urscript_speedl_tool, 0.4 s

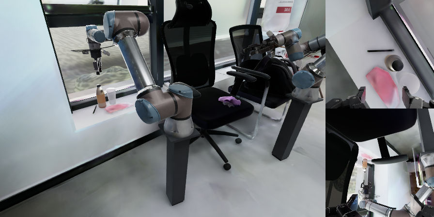R 545 233 1187, -94 34 -5, 6 0 -100, 88. L -477 404 1308, 0 100 0, -9 0 100, 65. Camera 1095, 0 48 88, 100 0 0

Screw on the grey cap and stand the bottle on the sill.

halt
